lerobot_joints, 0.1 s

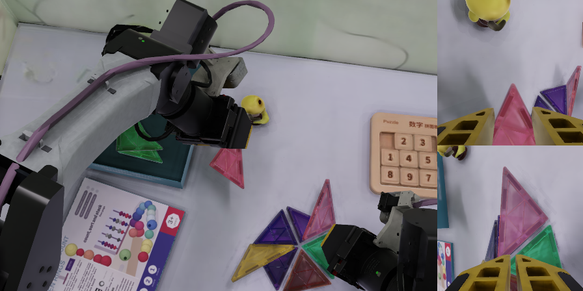R joints 6 49 20 -24 -22 34, 219 -145 72, 52 43 -74, -18 -79 -59, 4. L joints -20 111 81 -50 30 -12, 343 15 84, -2 -53 -85, -19 -83 52, 29. Camera 56 -2 817, 35 4 -94, 11 -99 0
{"right_j1.pos": 5.9, "right_j2.pos": 49.2, "right_j3.pos": 20.2, "right_j4.pos": -23.9, "right_j5.pos": -21.9, "right_j6.pos": 34.4, "right_grip.pos": 4, "left_j1.pos": -20.2, "left_j2.pos": 110.8, "left_j3.pos": 81.2, "left_j4.pos": -49.6, "left_j5.pos": 29.9, "left_j6.pos": -12.2, "left_grip.pos": 31}

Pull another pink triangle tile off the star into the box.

{"right_j1.pos": 7.2, "right_j2.pos": 52.8, "right_j3.pos": 20.9, "right_j4.pos": -27.8, "right_j5.pos": -18.6, "right_j6.pos": 55.2, "right_grip.pos": 4, "left_j1.pos": -16.4, "left_j2.pos": 110.3, "left_j3.pos": 80.8, "left_j4.pos": -54.0, "left_j5.pos": 20.3, "left_j6.pos": -20.5, "left_grip.pos": 13}
